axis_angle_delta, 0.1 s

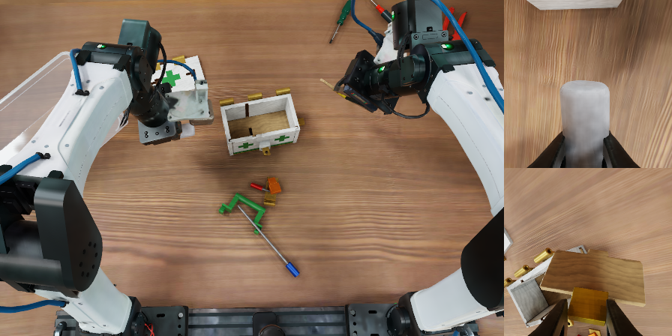R 412 -151 159, 34 38 -86, -34 -80 -49, 24. L 359 173 107, 4 -18 -98, -99 -16 -1, 20. Camera 62 27 786, 31 0 -95, -2 -100 0

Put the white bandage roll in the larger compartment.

right position: 0.6 2.1 0.6; rotation: 0.09 0.53 -0.84 14.2; gripper: 1.9
left position: 0.0 0.0 0.0; gripper: 1.5
